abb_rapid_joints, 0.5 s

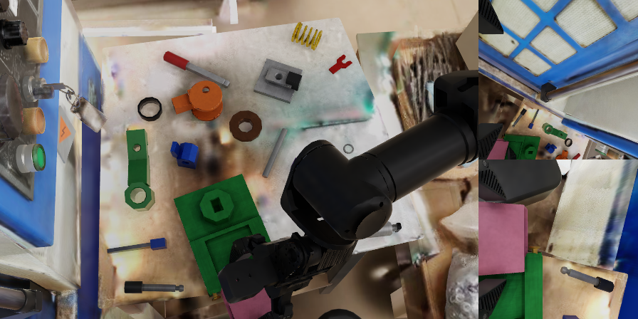R joints -41 -58 64 -139 -80 68 -23, 272 -82 22, 17 36 -92, 91 -40 1, 98. L joints 136 39 -172 -118 -164 69 48, 265 234 528, 54 -9 -84, -16 -99 0, 108. Camera 169 35 1039, 26 -26 -93, -71 -71 0
T_ROB_R: MoveAbsJ [-41.1,-57.8,64.2,-138.7,-80.0,67.8,-23.2], vmax, fine, tool0;
T_ROB_R: g_MoveTo 97.7;
T_ROB_L: MoveAbsJ [136.2,38.7,-171.7,-118.4,-163.9,69.0,48.0], vmax, fine, tool0;
T_ROB_L: g_MoveTo 107.8;

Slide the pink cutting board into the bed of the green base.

T_ROB_R: MoveAbsJ [-38.1,-53.3,66.3,-143.4,-84.0,72.2,-45.5], vmax, fine, tool0;
T_ROB_R: g_MoveTo 96.6;
